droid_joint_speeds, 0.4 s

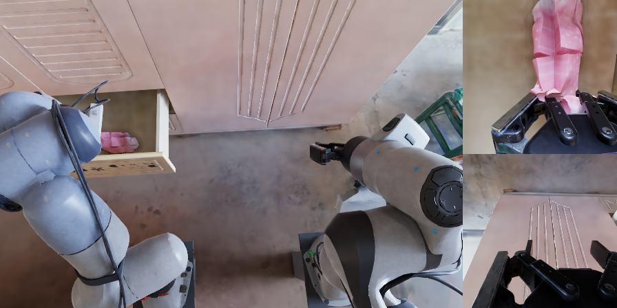R joints 6 -87 11 -164 7 108 8, 247 -202 805, 50 1 -86, -1 100 0, 88. L joints 23 32 7 -124 -19 151 -44, 463 537 365, -1 -12 -99, -100 -1 1, 30. Camera 31 47 1445, 31 -1 -95, -7 -100 -1

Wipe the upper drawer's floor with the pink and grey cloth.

[0.00, 0.00, 0.00, 0.00, 0.00, 0.00, 0.00, 0.00, 0.11, 0.17, 0.10, 0.30, -0.01, -0.13, 0.15, 1.00]
